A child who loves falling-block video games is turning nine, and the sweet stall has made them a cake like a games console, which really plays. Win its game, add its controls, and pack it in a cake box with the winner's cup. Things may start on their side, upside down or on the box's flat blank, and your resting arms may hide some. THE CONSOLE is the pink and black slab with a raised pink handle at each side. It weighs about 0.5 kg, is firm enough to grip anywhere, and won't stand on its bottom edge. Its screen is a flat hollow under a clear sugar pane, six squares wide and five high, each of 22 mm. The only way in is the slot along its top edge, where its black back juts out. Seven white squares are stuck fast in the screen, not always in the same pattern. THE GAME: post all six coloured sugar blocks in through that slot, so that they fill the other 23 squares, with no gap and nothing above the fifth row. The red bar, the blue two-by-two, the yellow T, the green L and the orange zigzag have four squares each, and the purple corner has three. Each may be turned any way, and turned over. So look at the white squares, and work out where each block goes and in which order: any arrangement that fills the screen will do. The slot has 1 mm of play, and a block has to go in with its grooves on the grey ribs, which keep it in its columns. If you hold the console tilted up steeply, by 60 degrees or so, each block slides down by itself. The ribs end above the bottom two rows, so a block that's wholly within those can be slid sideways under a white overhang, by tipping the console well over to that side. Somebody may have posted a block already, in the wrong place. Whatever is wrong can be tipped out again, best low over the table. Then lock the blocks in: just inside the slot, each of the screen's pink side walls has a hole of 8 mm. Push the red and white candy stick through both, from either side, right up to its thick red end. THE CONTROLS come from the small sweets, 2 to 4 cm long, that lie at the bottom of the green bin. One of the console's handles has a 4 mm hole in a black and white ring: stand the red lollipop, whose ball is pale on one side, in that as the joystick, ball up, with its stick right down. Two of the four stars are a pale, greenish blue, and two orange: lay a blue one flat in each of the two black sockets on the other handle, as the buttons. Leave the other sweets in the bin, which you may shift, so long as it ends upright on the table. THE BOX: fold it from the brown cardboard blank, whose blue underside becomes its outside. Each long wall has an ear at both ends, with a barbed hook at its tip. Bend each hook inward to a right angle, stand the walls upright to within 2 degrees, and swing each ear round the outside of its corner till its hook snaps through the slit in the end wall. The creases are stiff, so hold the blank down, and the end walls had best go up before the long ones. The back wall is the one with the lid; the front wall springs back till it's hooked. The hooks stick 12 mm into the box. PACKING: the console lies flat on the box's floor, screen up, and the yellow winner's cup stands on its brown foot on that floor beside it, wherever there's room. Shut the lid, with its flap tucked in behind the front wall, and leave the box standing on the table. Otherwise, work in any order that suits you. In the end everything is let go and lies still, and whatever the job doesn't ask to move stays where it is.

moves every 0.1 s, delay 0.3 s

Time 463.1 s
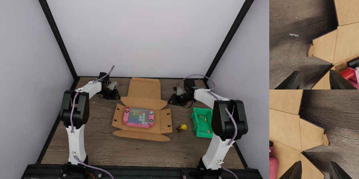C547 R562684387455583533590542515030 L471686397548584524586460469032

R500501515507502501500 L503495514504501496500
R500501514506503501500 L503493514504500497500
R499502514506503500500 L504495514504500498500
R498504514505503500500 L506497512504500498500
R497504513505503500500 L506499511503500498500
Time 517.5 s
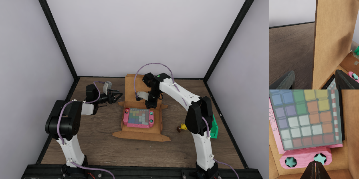C547 R523673369482598500527505596000 L478661390584518551554460426043

R522486512504531508500 L493510490478488520492
R522485513504531508500 L492506489479488520492
R524485513505531508500 L492504489479488520492
R524484513505531508500 L491503488479487520492
R525484512506531507500 L490502486479487520492
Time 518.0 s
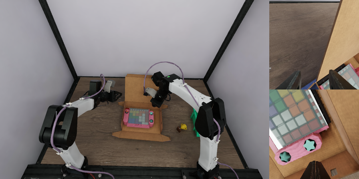C547 R531671372478597509556505583000 L477665391568548555573458446029

R524484513506531507500 L489504485479487520492
R525485513505531507500 L489506485477486520492
R525485513505531507500 L488510485476486520493
R526486513505531507500 L488516484475485520494
R526486512505531507500 L487519482474485519495
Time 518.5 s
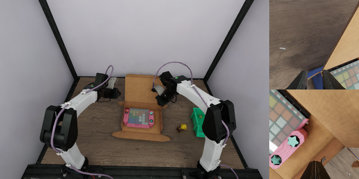C547 R540670375478596518580508560000 L475663390547572552588468465015

R526486511505531507500 L489527484479488515495
R526486512506530506500 L492532487484491511500
R520486510506524505500 L494529488489494507500
R520490510505524505500 L496518490493497504500
R519492510505523505500 L498511490495499502500
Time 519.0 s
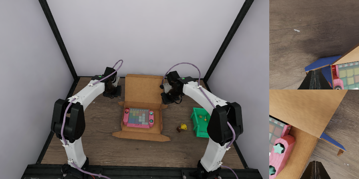C547 R549669378480595525594512531000 L474667389523589540597482484000

R518494509505521504500 L499507490496500502500
R514496508505516503500 L499507490496500501500
R508497507506511502500 L499506490496500501500
R505497506506507502500 L500506490496500501500
R505498506506506502500 L500506490496500501500
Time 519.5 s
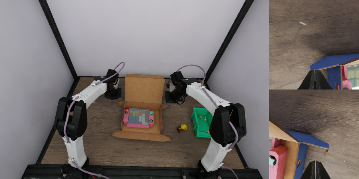C547 R555671380484594530599515508000 L472672389518591537598485488000

R505498507506505502500 L500506490496500501500
R504498507506505502500 L500505490496500501500
R504499507505505501500 L500506490496500501500
R505497506505505501500 L500505491496500501500
R505495505505504501500 L500504492497500501500
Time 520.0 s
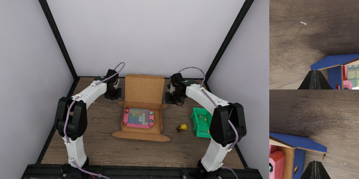C547 R555674380484594531599515504000 L472672389518591537598485489000

R505496504504504501500 L500504492497501501500
R505495503503504501500 L500504492497501501500
R505494503504504501500 L500504492497501501500
R505494503504504501500 L500504492497501501500
R505494503503504501500 L500504492497501501500
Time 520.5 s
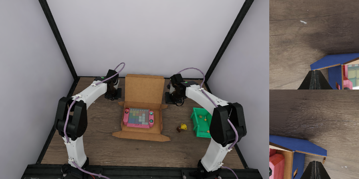C547 R555674381484593533599516503000 L472672389518591536598485489000

R505494503503504501500 L500503492497501500500
R505494503503503501500 L500501494
R505494503503503501500 L499500497
R505494503503503501500 L500498498
R504494503503503501500 L500498499
R504494502503503501500 L500498499
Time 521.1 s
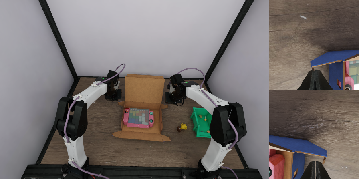C547 R555675381484593533599516503000 L472674387517593534598486489000

R503494502503503501500 L500498499
R503494502503503501500 L500498499
R503494502503503501500 L500498499
R503494502503503501500 L500498499
R503494502503503500500 L500498499
R503494502503503500500 L501498499
R503494501503502500500 L501498500
R502494501503502500500 L501498500
R502494501503501500500 L501497500
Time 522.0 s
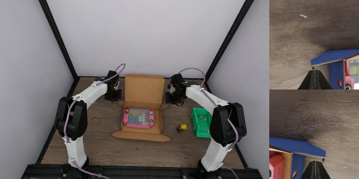C547 R556675382484593533599516502000 L472674387517593533598486489000

R502493501503501500500 L501497500
R502493501503501501500 L501498500
R502493501503501501500 L501497500
R504497511503502500500 L501501512501500500500
R505500522503503500500 L502504523
R505510527503503500500 L503514531501500501500
R504519532503503500500 L504522535
R503526523503502500500 L502527526
R501526517503501500500 L500526521503501501500
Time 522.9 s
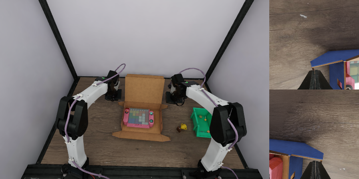C547 R557675383485593534599516500000 L473675388517593533598486489000

R498516504504500499500 L502513511506501500500
R496511492 L502507500506501501500
R496508483501501496500 L502505490504500503500
R496499480502502495500 L504495487505499504500
R491491480504502494500 L507488487506499505500
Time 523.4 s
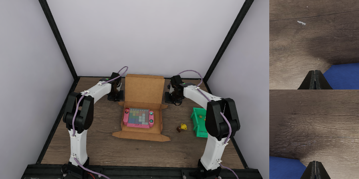C547 R558684388486593535599516498000 L474685392516594530599487489000

R490491478503503494500 L508487486506498505500
R489493479502504494500 L509489488505496505500
R488496479501504494500 L509490489505495505500
R492497484501504495500 L507491495505496503500
R496498487500503497500 L504492498504497501500
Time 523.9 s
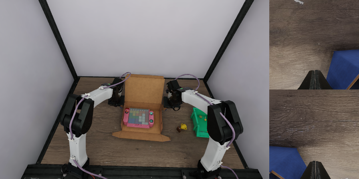C547 R556685381492593535600509497000 L475687384510595530599494488000

R501486491499502498514 L501479502504497500508
R502474492499502499508 L500467505504497499508
R497463493503501498530 L505456504508497500533
R490453497508502498523 L512447506512497500528
R486460498511502498540 L516455506515498500540
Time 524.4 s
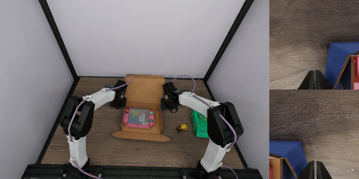C547 R554685378498593536600504495006 L476687381505595531599498490003

R485471498511502498540 L517466506514498500540
R490483500510503497534 L513477507513497500533
R493489502510503497514 L508485509513496500514
R493491502510503497500 L507488509513495500500
R493492501510503498500 L507488509513495500500
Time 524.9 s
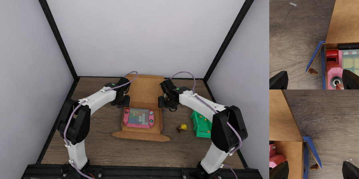C547 R550675376500591542600502496065 L481676379504592538599500489066

R495491502509503499500 L507486510512496499500
R498490503508503500500 L505485511511496499500
R500490503506503500500 L501486511509496499500
R501491503505502500500 L500486511508497499500
R501492502504502500500 L499487510507497498500
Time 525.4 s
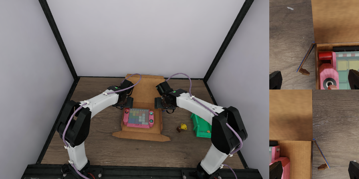C547 R547675376503588547600499495073 L483677378502590544599503490074

R500492501504501500500 L499487509506497498500
R500492501504501500500 L500488509506498498500
R500492501504501500500 L501488508506498498500
R500492501504501500500 L501488508506498498500
R500492501504501500500 L500488508506498498500
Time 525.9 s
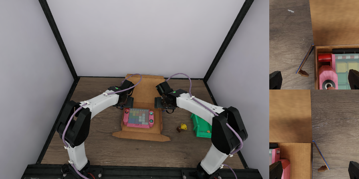C547 R547675376504587549600499494073 L484676379501589546600503491074

R500493501503501500500 L500488508506498498500
R500495500 L500488508506498498500
L501488509506498498500
L501488509506498498500
L500489508505498499500
L500490507505498499500
